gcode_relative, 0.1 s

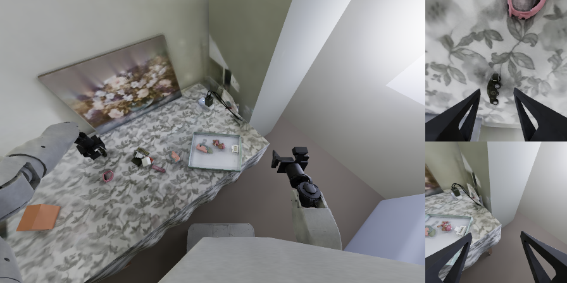R 449 -259 220, 93 -2 -36, -2 -100 2, 89. L 539 713 47, -2 0 -100, -71 70 1, 62. Base. Head 0 60. Camera 161 60 825, 50 0 -87, 0 -100 0

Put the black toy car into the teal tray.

T2 G91 G1 X-0.6 Y0.4 Z-6.7 A0.1 B0.1 C-1.2 S62.1
